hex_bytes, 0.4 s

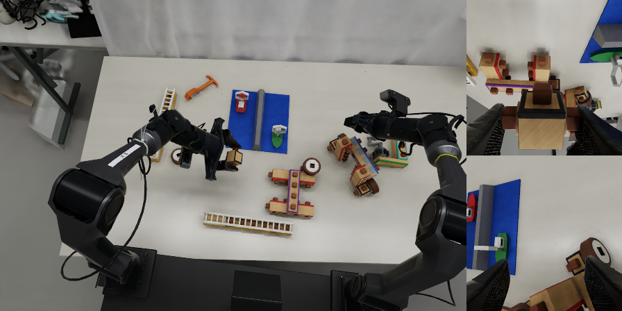R 361 786 433, -40 77 49, 88 48 -3, 61. L 16 795 337, 69 73 -3, 12 -7 99, 57. Camera 950, 2 92 39, 100 -2 0

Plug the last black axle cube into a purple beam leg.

78D50F7CA93474687360358A9558A47DE81E81BD59
